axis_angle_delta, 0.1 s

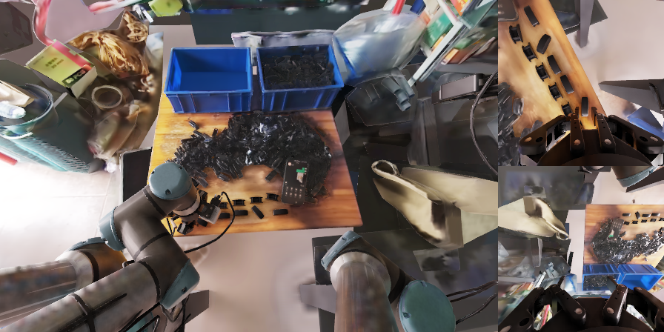R 378 -369 436, 49 1 -87, -1 100 0, 88. L 261 203 42, 0 0 -100, -90 44 0, 30. Camera 72 62 768, 46 -4 -89, -5 -100 2

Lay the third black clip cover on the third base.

left position: -0.1 -0.1 -0.1; rotation: -0.01 -0.01 -1.00 0.4; gripper: 3.0
